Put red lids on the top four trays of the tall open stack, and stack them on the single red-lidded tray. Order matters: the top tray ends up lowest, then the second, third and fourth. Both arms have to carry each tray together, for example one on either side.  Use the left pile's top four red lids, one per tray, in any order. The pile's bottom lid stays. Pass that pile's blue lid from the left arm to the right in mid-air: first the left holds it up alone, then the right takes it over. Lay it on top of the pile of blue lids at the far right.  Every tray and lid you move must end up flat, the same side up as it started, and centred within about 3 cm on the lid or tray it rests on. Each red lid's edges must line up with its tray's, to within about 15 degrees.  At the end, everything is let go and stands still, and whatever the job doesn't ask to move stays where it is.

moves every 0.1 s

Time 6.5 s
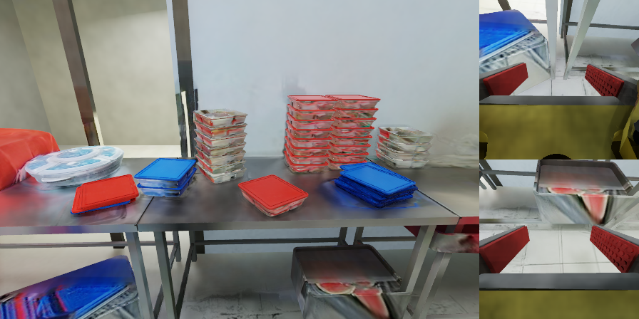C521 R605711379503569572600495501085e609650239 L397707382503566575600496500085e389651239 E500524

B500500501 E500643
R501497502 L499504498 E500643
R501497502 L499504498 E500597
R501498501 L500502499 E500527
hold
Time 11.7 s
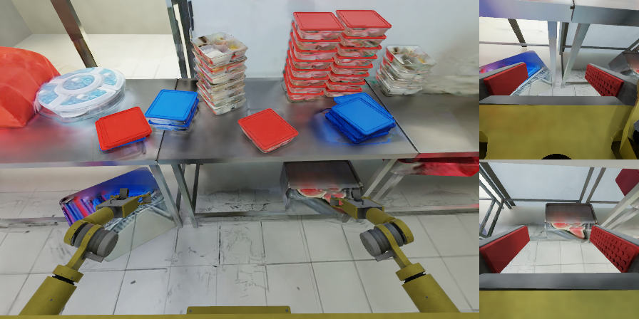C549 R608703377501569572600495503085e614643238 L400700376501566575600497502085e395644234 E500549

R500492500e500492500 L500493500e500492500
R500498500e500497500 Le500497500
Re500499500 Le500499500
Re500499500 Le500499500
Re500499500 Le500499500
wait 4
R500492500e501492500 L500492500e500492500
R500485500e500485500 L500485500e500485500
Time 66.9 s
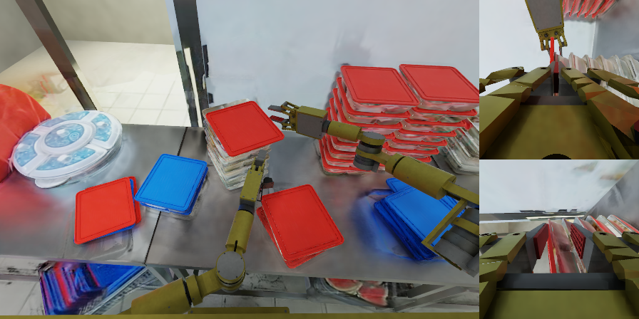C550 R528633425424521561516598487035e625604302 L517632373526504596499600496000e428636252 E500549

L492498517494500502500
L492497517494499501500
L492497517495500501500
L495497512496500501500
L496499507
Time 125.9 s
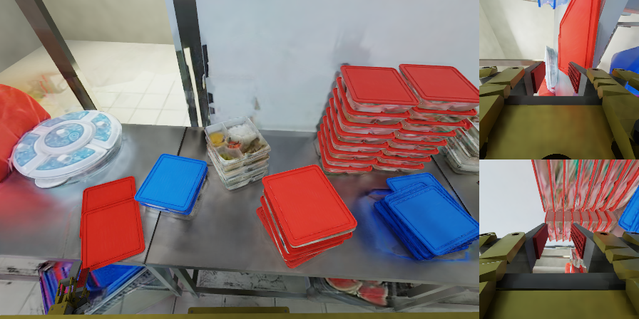C550 R669626346455495589497600504036e669596211 L379684299479515597504599486037e347618201 E500549

R460487534499488499500 L507503462506505502500
R451494529497489498500 L504505474506508501500
R444498528496490497500 L504509485505511501500
R442499527496490497500 L503515496503516501500
R441499527496489496500 L502517505503520501500
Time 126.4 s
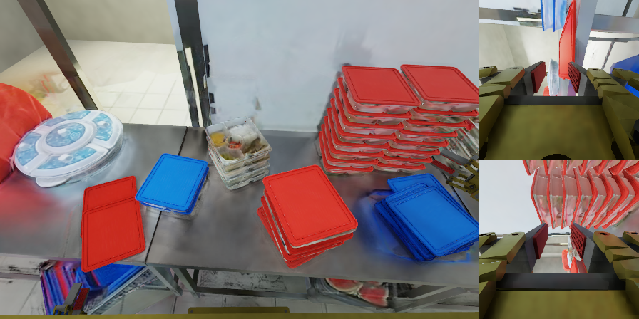C550 R641624362439503579502600497036e675591226 L382690289500506600501600494037e347619204 E500549

R441499527496489496500 L501518509503520501500
R441499527495490496500 L502518511503520500500
R441498527496490496500 L501517510502519500500
R441498527497490496500 L501516510502518501500
R442497528497490496500 L499511511502513500500
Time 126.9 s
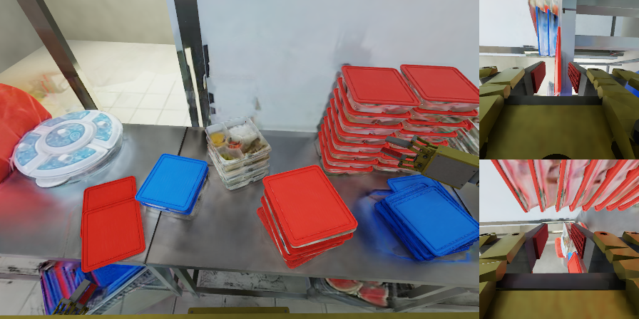C550 R609626377425515565511599490036e677585249 L382699294535501593500600499037e345624220 E500549

R442495529497490496500 L497508514501508500500
R442495529497490495500 L497503514501504500500
R441494529498489495500 L496501512
R441497530498491496500 L498500506
R442501530498493496500
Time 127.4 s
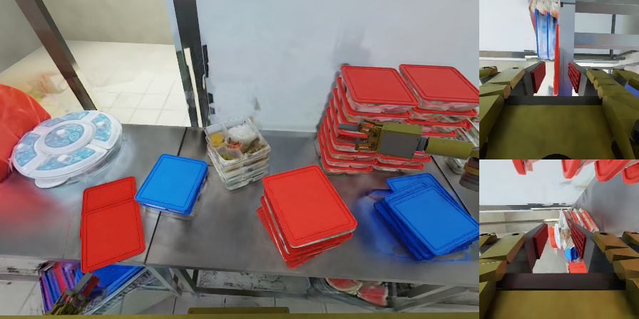C550 R577627392417526549522597486036e668585276 L381700299541500591500600500037e347626227 E500549

R443508530498495496500
R445513531498498496500
R448520532499502496500
R450525533499504497500
R451529531498505497500
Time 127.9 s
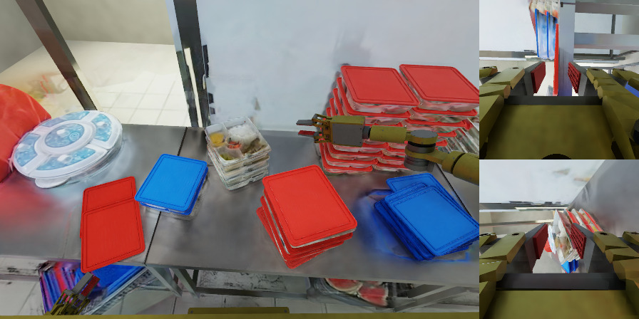C550 R550639410421535550529594482036e648590296 L381700299541500591500600500037e347626227 E500549

R454531531497506497500e452522523
R456528529498506498500e449521519
R457527527499506498500
R465521522498504498500
R471517517498503499500
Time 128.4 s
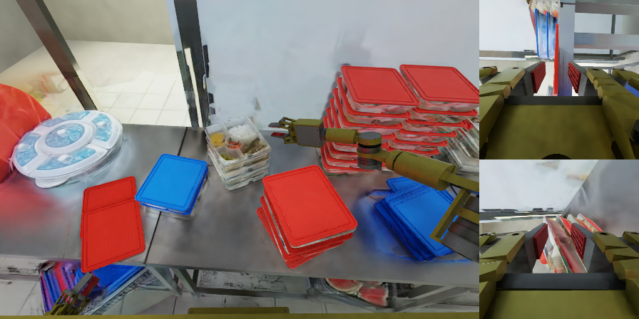C550 R530654424428541556532591475036e624597306 L381700299541500591500600500037e347626226 E500549

R480510511e470506505
R487505506500501500500
R493501503
R498499500
R500499500
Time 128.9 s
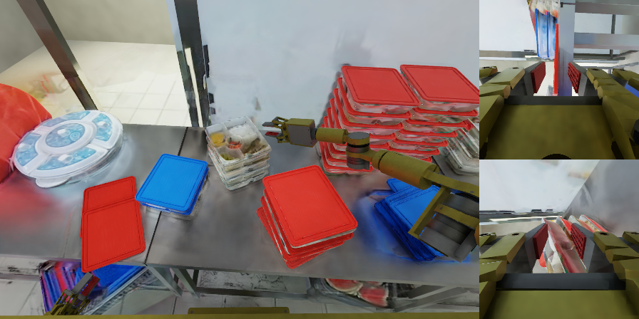C550 R525655427429541558531591474036e616599308 L381700299541500591500600500037e347626227 E500549

hold
L498499505
L496499510
L495499515
L494499517500501500500
L496496511
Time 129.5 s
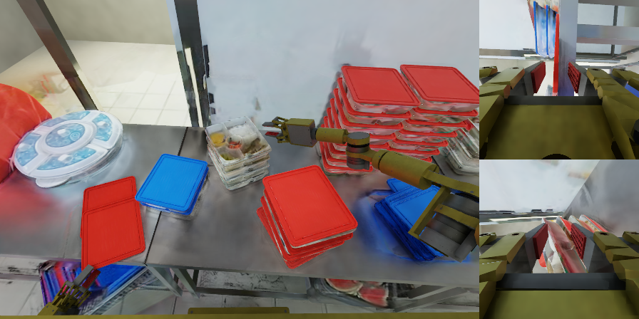C550 R525655427429541558531591474036e616599308 L379700305541500591501600499037e347626230 E500549

L498494505
L499496502500500501463
L500499500500500501463
L500500499500500500476
L500499500500500499494
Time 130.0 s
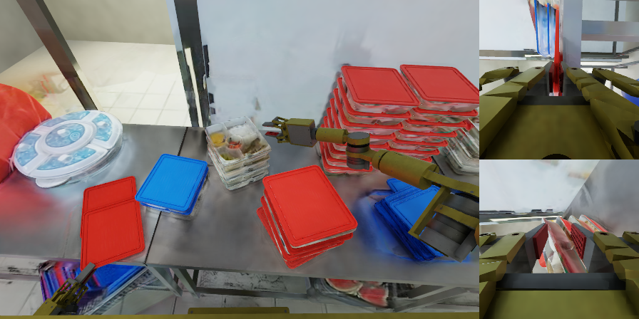C550 R525655427429541558531591474036e616599308 L378698306541500591500600500007e344624230 E500549

L500499500500500499494
L500500500500500500494
hold
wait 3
L498494499
L495489498
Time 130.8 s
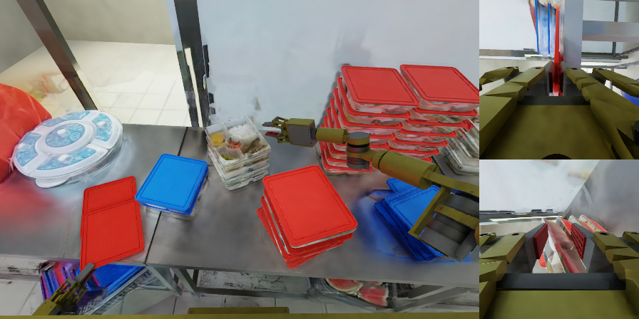C550 R525655427429541558531591474036e616599308 L378697306541500591500600500007e342622229 E500549

L493474496
L492461496
L491459496
L491462497500498500494
L490469500500493500494
